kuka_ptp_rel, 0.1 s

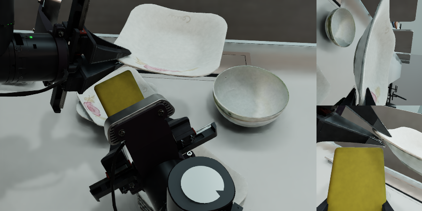R joints 63 84 41 42 33 -12, 287 33 235, 87 50 -4, 49 -85 19, 47. L joints -26 77 69 -16 26 -74, 353 55 292, 54 -76 -37, 18 -33 93, 10. Camera -25 -28 609, 67 5 -74, 8 -100 0

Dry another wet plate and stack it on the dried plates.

R: PTP_REL {A1 -1.18, A2 -5.43, A3 -1.90, A4 -5.00, A5 -4.10, A6 1.13}
R: GRIP(2.4)
L: PTP_REL {A1 -0.75, A2 0.15, A3 -1.86, A4 1.58, A5 -1.51, A6 2.91}
L: GRIP(0.0)
